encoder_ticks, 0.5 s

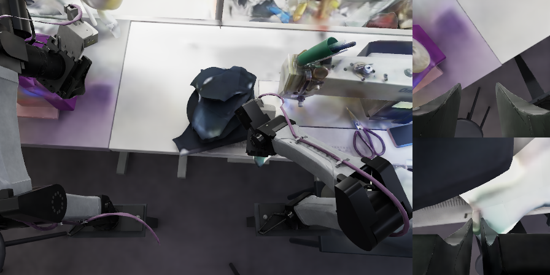R joints 32 82 42 -39 14 38, 204 -177 22, 28 -11 -95, -14 -99 7, 9. L joints 7 87 106 -84 15 45, 298 299 285, 43 -20 -88, -63 -77 -13, 41. Camera -26 -10 818, 33 -1 -94, -1 -100 0
2408,2983,2526,1603,2206,2477,9,2130,3041,3257,1087,2218,2562,41

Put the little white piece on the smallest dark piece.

2387,2957,2611,1508,2152,2455,0,2130,3041,3257,1087,2218,2562,42
